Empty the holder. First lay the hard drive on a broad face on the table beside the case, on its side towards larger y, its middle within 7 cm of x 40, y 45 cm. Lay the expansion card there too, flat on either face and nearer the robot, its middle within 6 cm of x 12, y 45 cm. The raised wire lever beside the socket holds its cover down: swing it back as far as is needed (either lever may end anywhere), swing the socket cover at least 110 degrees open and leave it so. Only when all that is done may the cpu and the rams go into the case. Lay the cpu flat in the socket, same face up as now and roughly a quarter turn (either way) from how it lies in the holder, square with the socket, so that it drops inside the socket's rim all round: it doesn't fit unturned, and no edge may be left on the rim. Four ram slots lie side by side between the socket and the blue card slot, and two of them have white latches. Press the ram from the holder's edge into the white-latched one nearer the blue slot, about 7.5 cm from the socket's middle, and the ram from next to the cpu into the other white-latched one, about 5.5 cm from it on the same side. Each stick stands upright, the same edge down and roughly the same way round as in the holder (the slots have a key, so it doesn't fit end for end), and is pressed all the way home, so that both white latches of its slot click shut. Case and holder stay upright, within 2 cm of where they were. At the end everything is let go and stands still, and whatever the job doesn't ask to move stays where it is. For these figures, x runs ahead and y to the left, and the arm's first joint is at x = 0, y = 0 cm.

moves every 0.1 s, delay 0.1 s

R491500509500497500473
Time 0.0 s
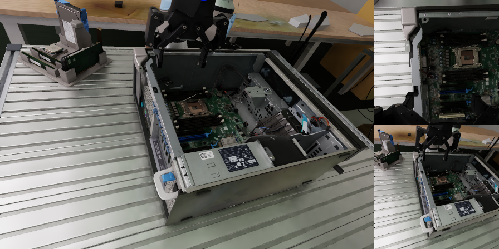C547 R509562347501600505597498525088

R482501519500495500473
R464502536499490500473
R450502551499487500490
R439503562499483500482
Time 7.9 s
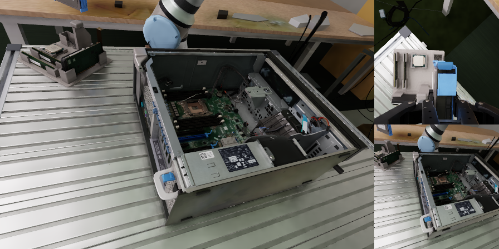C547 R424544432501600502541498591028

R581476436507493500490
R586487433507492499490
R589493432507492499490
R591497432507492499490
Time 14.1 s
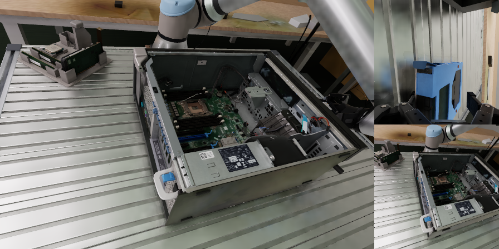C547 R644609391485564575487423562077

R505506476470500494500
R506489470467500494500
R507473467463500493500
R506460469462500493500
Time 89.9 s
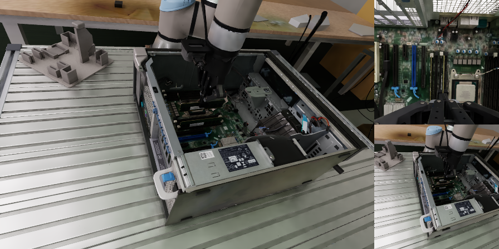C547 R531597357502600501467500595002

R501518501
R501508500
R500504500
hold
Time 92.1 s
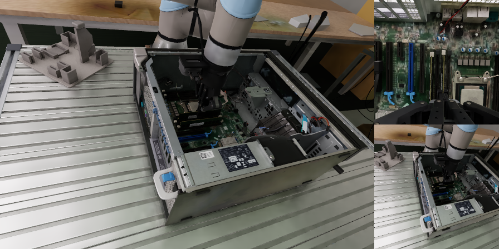C547 R531602357502600500467500595002

R501506502
R501506502
R501505502
R500505501
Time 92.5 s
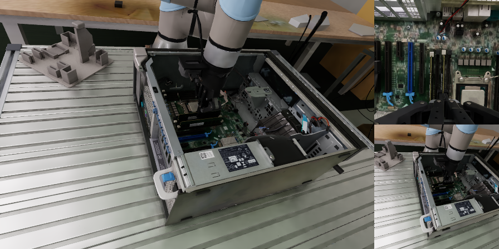C547 R531603357502600500467500595002

R500505501
R500506501
R501506501
R501506501
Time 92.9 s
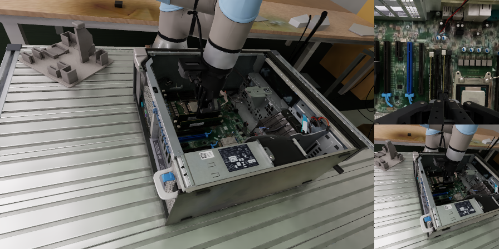C547 R531604357502600501467500595002

R500500500
hold
R500495500
R500495500
R500495500
R500496500
hold
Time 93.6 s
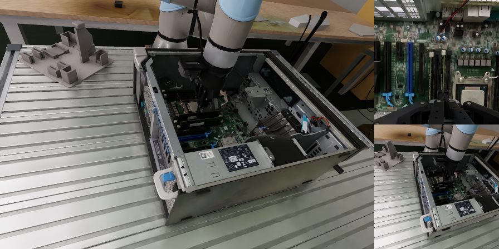C547 R531603357502600501467500595002

hold
hold
hold
hold
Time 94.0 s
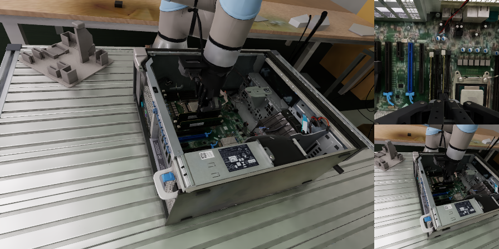C547 R531602357502600501467500595002

hold
R500502501
R501503501
R501503502500500501498
R501504502
R501504502
R501504502
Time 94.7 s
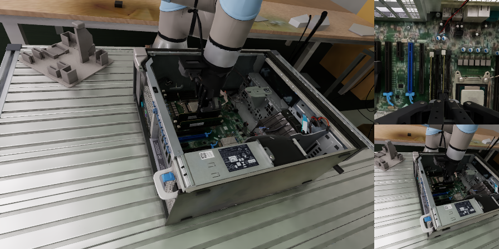C547 R531603357502600500467500595002

R501503502
R500502501
hold
hold
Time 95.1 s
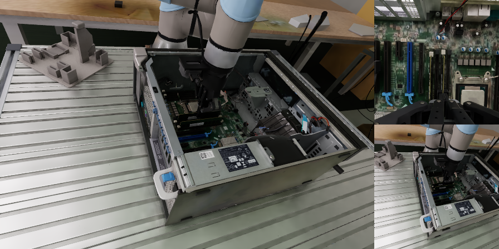C547 R531604358502600501467500595002

hold
R501501502
R501501502
R501501502
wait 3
R500501500
R500502500
R500503500
R500504500
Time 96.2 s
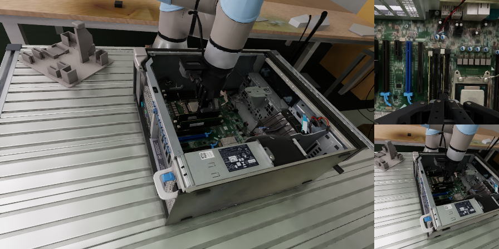C547 R531604357501600500467500595002

R500504500
R500505500
R500504500
R500504500
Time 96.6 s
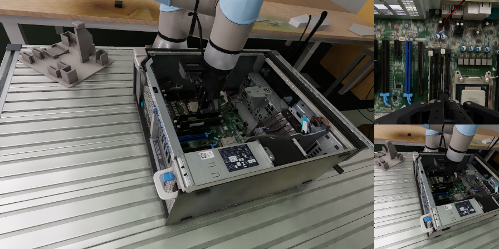C547 R531605357502600500467500595002

R500504501
R500504501
R500505500
R500504500
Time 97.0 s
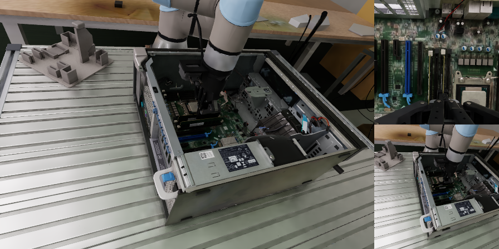C547 R531605357501600500467500595002

R500503501
R500500500
hold
R500495500
R500495500
R500495500
R500496500
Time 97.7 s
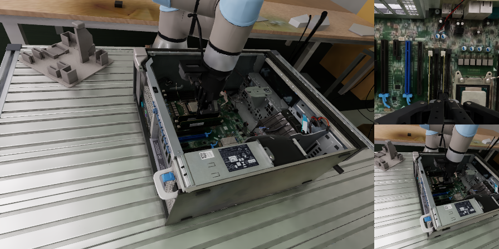C547 R531605358502600501467500595002

R500496498
R500496498
R500496498
R499497497
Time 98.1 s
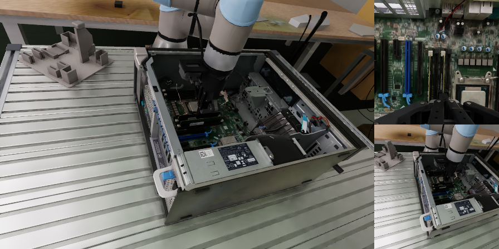C547 R531605358502600501467499595002

R499497497
R499497497
R499497497
R500496497499500500514
R500495497499500500509
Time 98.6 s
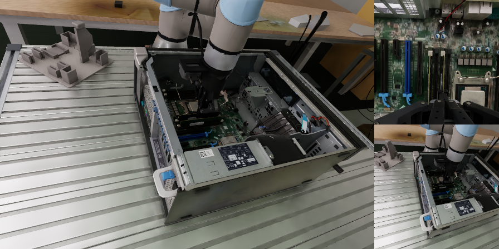C547 R531605358502600502467499595001

R500486497499500500510
R500477498499500500510
R500462501
R500449502
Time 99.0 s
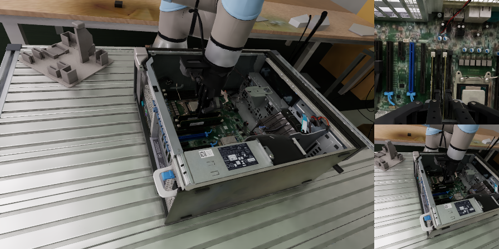C547 R531600357501600500467500595010

R506433506500500500540
R512421510500500500540
R525419519500500500540
R537421527500500500540
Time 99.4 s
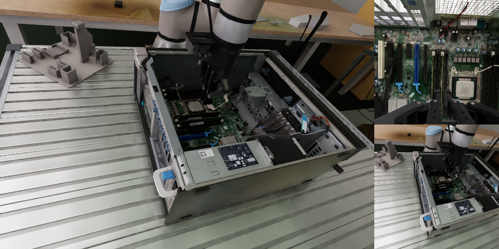C547 R533584358501600500467501595021

R539433529500500500540
R538445528500500500524
R527463521500500500510
R518478514500500500510
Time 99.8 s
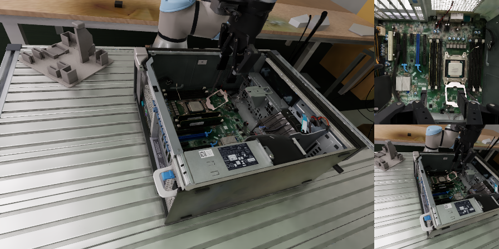C547 R542568365501600500467501594056

R510489508
R505496504
R502499502
hold
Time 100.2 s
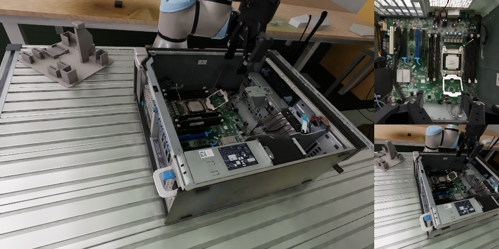C547 R544565367502600499467501594061

hold
hold
hold
hold
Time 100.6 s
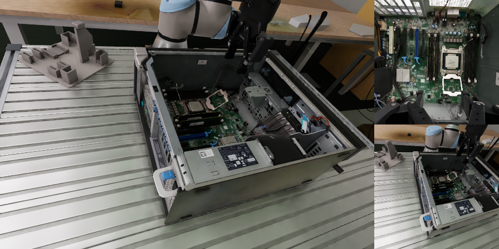C547 R544565367501600499467501594061

hold
hold
hold
hold
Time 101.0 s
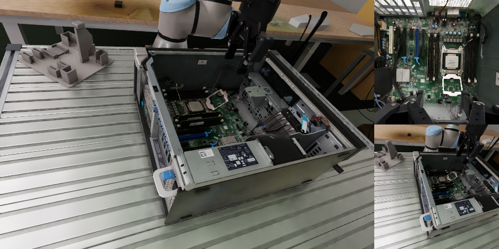C547 R544565367501600500467501594061

hold
hold
hold
hold
